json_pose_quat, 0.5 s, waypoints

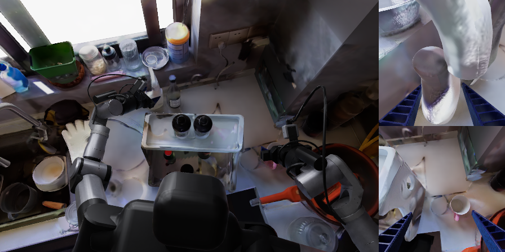R 347 -318 315, 59 16 -79, 24 -97 -1, 103. L 626 200 109, 67 -54 -51, -62 -78 0, 69. Camera 29 -17 1215, 37 2 -93, 10 -99 2
{"right": {"position": [0.347, -0.318, 0.315], "rotation": [0.045, -0.940, -0.115, -0.318], "gripper": 0.103}, "left": {"position": [0.626, 0.200, 0.109], "rotation": [0.165, 0.821, -0.285, 0.467], "gripper": 0.069}}

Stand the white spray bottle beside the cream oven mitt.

{"left": {"position": [0.595, 0.258, 0.138], "rotation": [0.133, 0.841, -0.226, 0.474], "gripper": 0.024}}
